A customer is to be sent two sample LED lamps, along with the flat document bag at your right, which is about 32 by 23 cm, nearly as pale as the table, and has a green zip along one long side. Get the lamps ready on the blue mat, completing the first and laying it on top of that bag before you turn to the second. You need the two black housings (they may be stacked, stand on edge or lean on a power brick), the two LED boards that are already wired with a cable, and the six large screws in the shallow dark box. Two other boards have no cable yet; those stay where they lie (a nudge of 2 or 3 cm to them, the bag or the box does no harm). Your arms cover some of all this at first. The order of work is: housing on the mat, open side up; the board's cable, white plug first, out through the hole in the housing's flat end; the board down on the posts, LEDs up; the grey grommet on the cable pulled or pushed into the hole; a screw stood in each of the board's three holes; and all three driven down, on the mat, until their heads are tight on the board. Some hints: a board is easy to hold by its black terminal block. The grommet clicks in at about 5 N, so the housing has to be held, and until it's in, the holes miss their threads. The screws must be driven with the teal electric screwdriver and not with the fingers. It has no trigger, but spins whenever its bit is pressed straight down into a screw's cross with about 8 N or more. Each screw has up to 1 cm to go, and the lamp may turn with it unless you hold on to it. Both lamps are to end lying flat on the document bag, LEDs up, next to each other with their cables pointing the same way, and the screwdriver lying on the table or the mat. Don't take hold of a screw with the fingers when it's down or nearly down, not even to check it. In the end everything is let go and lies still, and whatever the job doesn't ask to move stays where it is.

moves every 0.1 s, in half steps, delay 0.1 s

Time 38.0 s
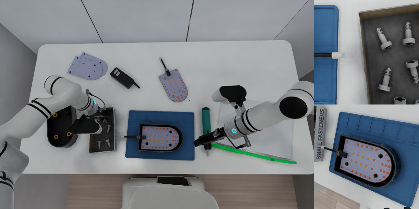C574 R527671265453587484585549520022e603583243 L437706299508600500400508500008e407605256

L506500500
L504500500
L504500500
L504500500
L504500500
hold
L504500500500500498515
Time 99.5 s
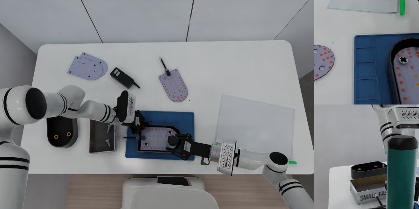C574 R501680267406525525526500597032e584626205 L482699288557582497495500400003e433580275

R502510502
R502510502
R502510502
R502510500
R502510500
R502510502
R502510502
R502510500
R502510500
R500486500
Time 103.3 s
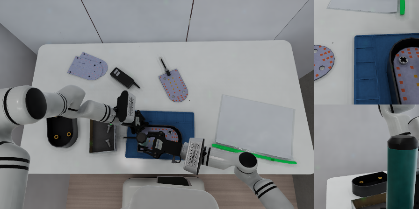C574 R477674269407525526527500596032e576630204 L482699288557582497495500400003e433580275

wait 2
R500506498500500498490
R500510498500502494490
R500516500
R502516500
R504518500
R504516500
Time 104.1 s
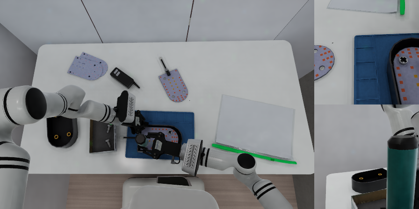C574 R477676269407526527527499596032e576630204 L482699288557582497495500400003e433580275

R506520500498500496490e510496508
R508520500496500494490e514494511
R506514498
R504510500
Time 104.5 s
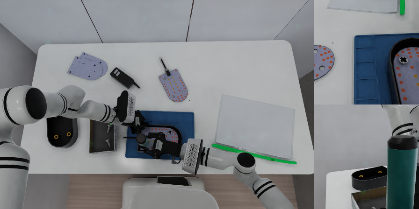C574 R478678269407528526527500596032e577630206 L482699288557582497495500400003e433580275

R504510500
R504508500
R504506500
R504506500
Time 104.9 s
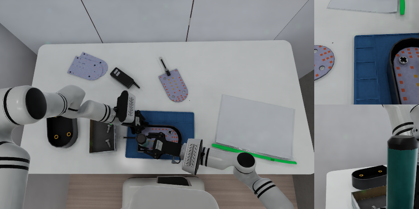C574 R478678269408528526527499596032e577630206 L482699288557582497495500400003e433580275

R504508500
R502508500
R502510500
R502510500
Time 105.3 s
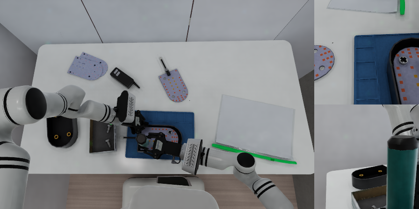C574 R478679269408528526527499596032e577630206 L482699288557582497495500400003e433580275

R502510500
R502508500
R502506500
R502506502e508496508
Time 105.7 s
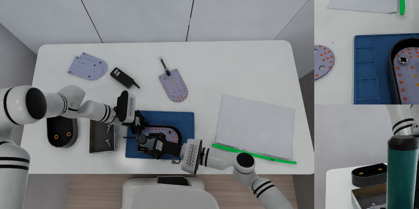C574 R478680269408529526527499596032e577630206 L482699288557582497495500400003e433580275

R502508500e510496510
R502512500
R504512500
R502512500
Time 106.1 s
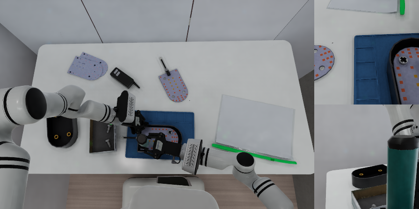C574 R478680269407528526527500596032e577630207 L482699288557582497495500400003e433580275

R502512500
R504512500
R504512500
R504512500
R504512500
R504512500
R504512500
R504512500
R504512500
R504512500
R502488500 L500500500500500500519
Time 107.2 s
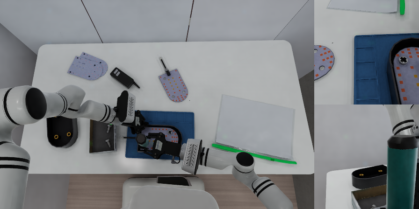C574 R478680269407527526527500596032e578630207 L482699288557582497495500400003e433580275

R502466500500500500490 L500500500500500500519
R510456500494500498490 L500500500500500500514
R514454501484500495490
R524468503480500489490
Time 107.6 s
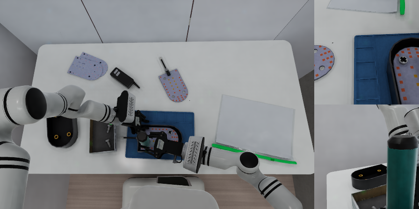C574 R480675269409531525528505596032e584626209 L482699288557582497495500400020e433580275

R532486502473500485490
R538498502471502483490 L484478501
R536500504473502483490e541444560 L468458502
R532502502475502485490e528452551 L453448512
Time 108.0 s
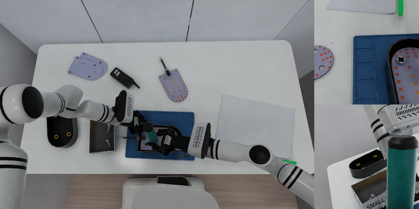C574 R487674271414546520533523592032e596615220 L480696288558582497495500400020e431578275

R528500501479502487490 L447450514
R522502501483502487490 L451458516
R522504501483504487490 L451460516
R522504501482504489490 L447456516
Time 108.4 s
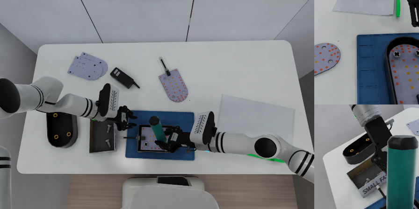C574 R494675271420558514539535585032e600606230 L470687290557582497495500400020e426570274

R524506501482504489490 L445456517
R524506501481506487490 L445456519
R526508503481506485490 L443456519
R524506501483506485490 L445458519
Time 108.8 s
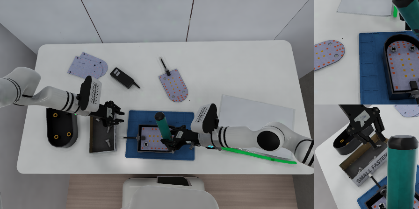C574 R499677272426567509547542577032e601598238 L459678293558582497495500400020e422564273

R532510502479508483490 L467476510
R536514502475510481490e491470532 L490492504
R540516506475514477490e487472531
R540514506475514477490
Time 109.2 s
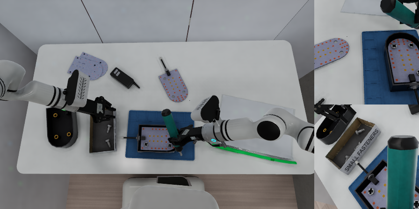C574 R507680273436577502560548564032e600590245 L454674294557582497495500400020e419562272

R540514506477514477490
R542516506477516475490
R540516504477514475490
R540516506479516475490
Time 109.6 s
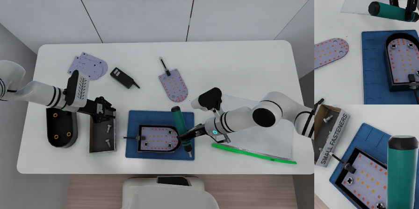C574 R515683274450587494575546548032e595585252 L454674294557582497495500400020e419562272

R540518506479518475490
R540520504479516475490
R540520504481518473490
R538520504483520473490
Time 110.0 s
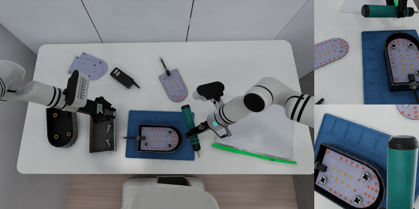C574 R524687275466593487588536530032e589582258 L454674294557582497495500400020e419562272

R538522502483518473490e463516520
R540524502483518471490e461524518
R536524504485520471490
R536526506487520471490
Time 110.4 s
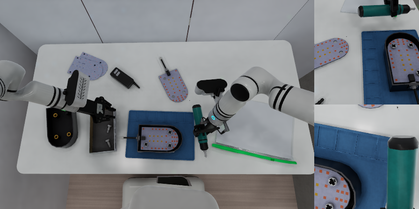C574 R533692276484596479597519513032e581584262 L454674294557582497495500400020e419562272

R534530504489516473490
R526530501493514480490
R518526499495512486490e474534499
R516518499495506488490e482532495
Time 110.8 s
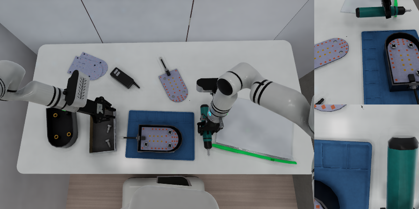C574 R540698278498597475600503500032e572588265 L454674294557582497495500400020e419562272

R500516494496504496490
R496516494
R498516494
R500516496
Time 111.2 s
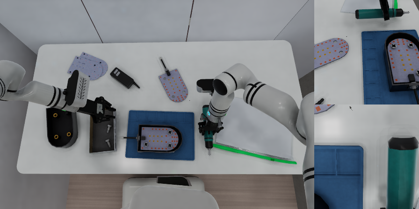C574 R542701278500596474600499498032e569592265 L454674294557582497495500400020e419562272

R498516496498502500490
R500516496
R500512496
R498506496
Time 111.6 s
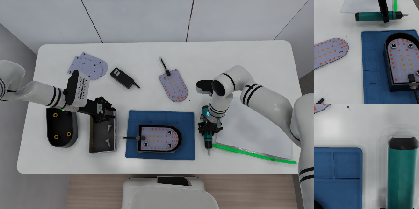C574 R542704278501596473600499497032e568594264 L454674294557582497495500400020e419562272

R498502496
R498500494
R498500496
R498500496
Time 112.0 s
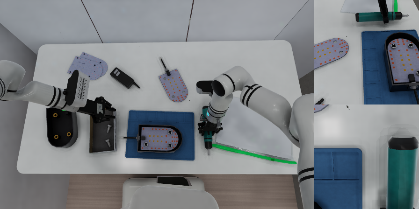C574 R542705278500596473600499497032e568595264 L454674294557582497495500400020e419562272

R498500496
R498500496
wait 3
R500506496
R500510494
R500512498
R502510502
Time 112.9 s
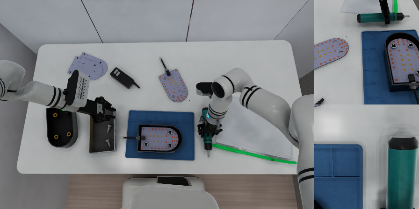C574 R542706276500596473600499497032e568596264 L454674294557582497495500400020e419562272

R502508504
R502508504
R502508504
R502506502
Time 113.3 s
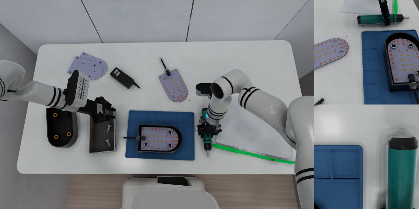C574 R541707276500596473600499497032e567597264 L454674294557582497495500400020e419562272

R502506502e494514496
R502508504e492516494
R502506502
R500500500
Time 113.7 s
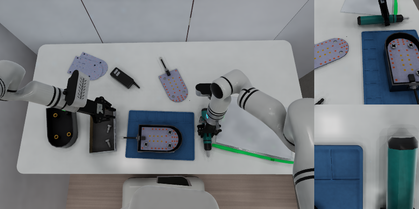C574 R542708276500596472600499497032e567598263 L454674294557582497495500400020e419562272

hold
hold
hold
hold
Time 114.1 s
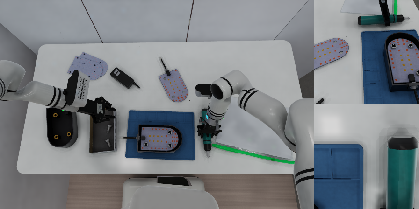C574 R541708276500596473600499497032e567598263 L454674294557582497495500400020e419562272

R502500502500500500514
R502500502500500500513
R500500502500500500511
hold
hold
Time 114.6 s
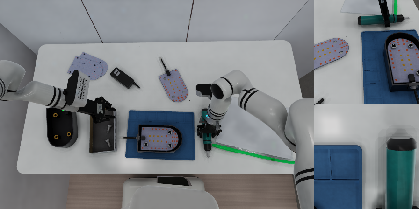C574 R542708276500596473600499497043e567598263 L454674294557582497495500400020e419562272

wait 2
R500466506
R500430510
R489416512502508496500
R478420505502516492500
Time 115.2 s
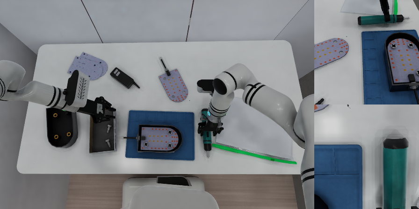C574 R541699277501596473600498495043e569593264 L454674294557582497495500400020e419562272

R464446494504522490500
R459468488507530488500
R457482484507530488500
R457488488509530486500e478500507
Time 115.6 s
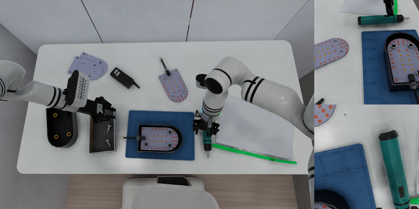C574 R534689276503597475596490473043e569586267 L454674294557582497495500400020e419562272

R455492486509530488500e474504505
R451490480506530490500
R455492484509530488500
R455494484509530488500
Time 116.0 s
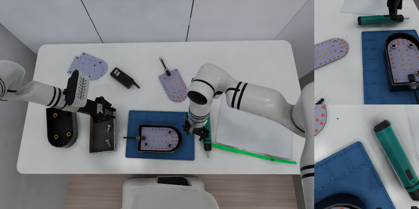C574 R525687274506598480585484449043e563585268 L454674294557582497495500400020e419562272

R457496484509530488500
R457496484509532488500
R457498484510532490500
R457498484510532490500
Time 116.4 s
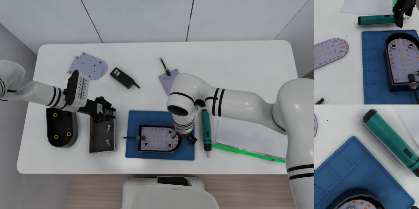C574 R516686271510598485567482428043e554585269 L454674294557582497495500400020e419562272

R457498484510532490500
R457500486510532490500
R457500486510532490500e448514492
R457502486510532492500e449514488
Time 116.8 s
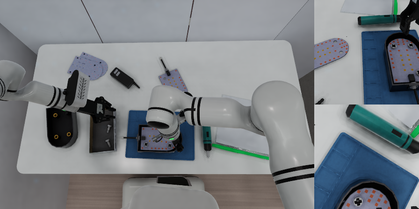C574 R507686268514598490544484412043e544585269 L454674294557582497495500400020e419562272

R455504482510532492500
R455504486512534493500
R459506486512530493500
R467506488510524494500
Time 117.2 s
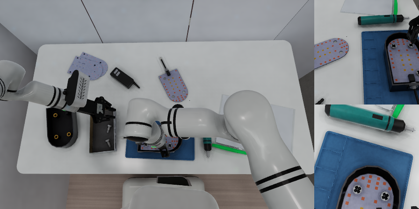C574 R498687265517598494520491402043e533587266 L454674294557582497495500400020e419562272

R472506491508520496500
R478506495506516496500
R484506497506514496500
R486506497506512498500
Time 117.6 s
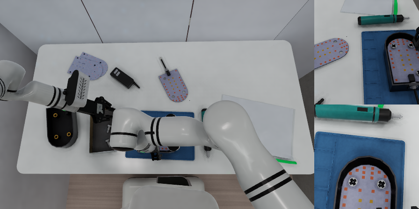C574 R493688263519598497505496400043e525588263 L454674294557582497495500400020e419562272

R488506495504510498500
R486506495504510498500e476488491
R486506497504510498500e474486491
R492504506506506498500
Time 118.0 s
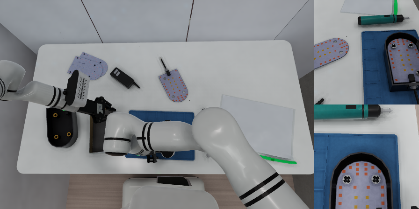C574 R490690261520598498497498400043e521587261 L454674294557582497495500400020e419562272

R496502502
hold
hold
hold
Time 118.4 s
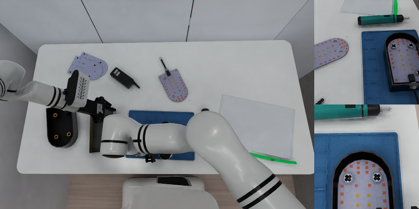C574 R489690262521598499495500400043e519587260 L454674294557582497495500400020e419562272

R502516498500502500473
R504530496498502500473
R506530494498500500482
R506524498
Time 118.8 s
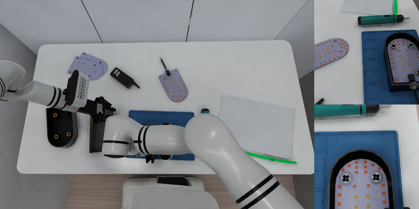C574 R490693261521598498495500400018e519589259 L454674294557582497495500400020e419562272

R506520498
R506518498
R504512498
R504512500
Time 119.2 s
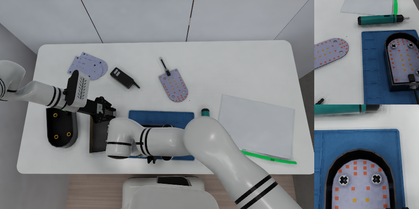C574 R491697261521598498495500400017e519591258 L454674294557582497495500400020e419562272

R504514500
R504516500e496500498
R502512500e496498498
R502504506
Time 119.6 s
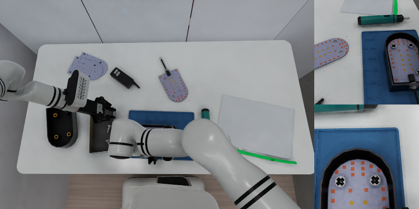C574 R491700260521598498494499400017e519592258 L454674294557582497495500400020e419562272

hold
hold
hold
R502500502500500500484
R502500500500500500484
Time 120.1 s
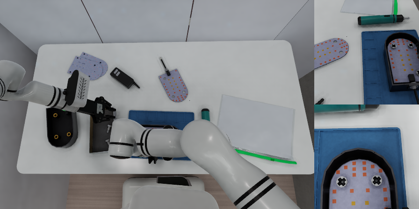C574 R491700261521598498495499400012e519592257 L454674294557582497495500400020e419562272

R500500500500500500493
hold
hold
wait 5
R504474500 L480508501506512506511
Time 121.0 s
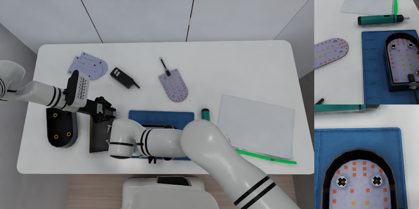C574 R491700261521598498495499400003e519591258 L454674294557582497495500400020e419562272

R508448502500498500498 L460514500511526513511
R533450512500486502498 L458514500511528513507
R555464517500476504498 L464512500510526510500
R559476515500478502498 L472510501508522508500
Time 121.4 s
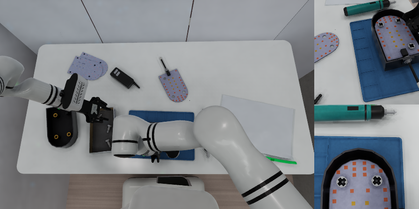C574 R496692262520598499501499400003e525586263 L447676294551586494478506403031e419562272

R558484511498476502498 L470512499508522508500
R563488513498474504498 L468512498508524508500
R563490515500478502498e575504518 L468512498508520508500
R563492513500476502498e578510512 L470512499508522508500
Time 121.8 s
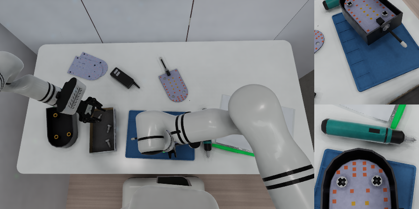C574 R508689266518598503518499402003e539581268 L440678295544589492462511408031e420564272

R564494509498474502498 L466512498506524510500
R560494511498478502498 L470512499506522508500
R561496513500478502498e574502497 L470512499506522508500
R565496515500474502498e582508492 L464512498506524508500
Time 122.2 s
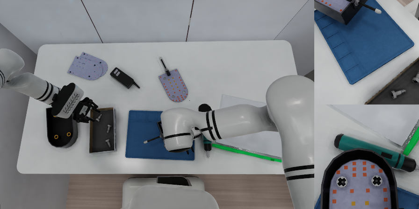C574 R520688270516599506536499407003e553581270 L434680294537592490446512417031e420565273

R562496509498480500498 L470512501504522506500
R559496513500480502498 L468512497504522508500
R565498517500474502498 L466512496504526508500
R561498513500478500498e573504475 L470510499504524508500
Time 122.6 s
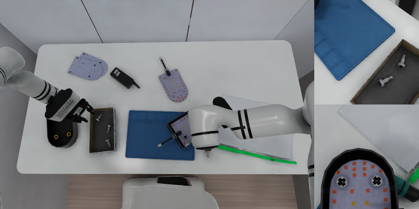C574 R533687273514599508553500415003e568581268 L427682294530595487432512428031e421567273

R559498513502480500498e574510469 L470512501504524506500
R563498513500476502498 L466514498502526508500
R559498513500480502498 L468512498502522508500
R559500515502480500498 L472512499502522506500
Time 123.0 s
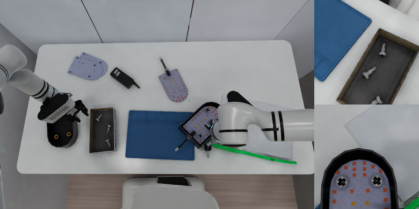C574 R546687276512599511567500426003e582580262 L421684295522596485419509442031e421569273

R563500515502474500498e564496457 L466512498502526506500
R561500515500480500498e560502455 L468512497500524506500
R559500515500482502498 L470512497500522506500
R563502519504478502498 L468512498500526508500
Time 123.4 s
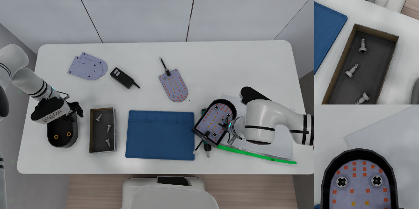C574 R558687279510599513580500440003e594578255 L415686295515597483410507457031e421572273

R563502517504482500498 L470512497500524506500
R561504515502480498498 L470512499500524506500
R563504519502476498498e536496456 L464512496498526506500e508528500
R563506515502482498498e534502456 L470512499498522506500e510528500
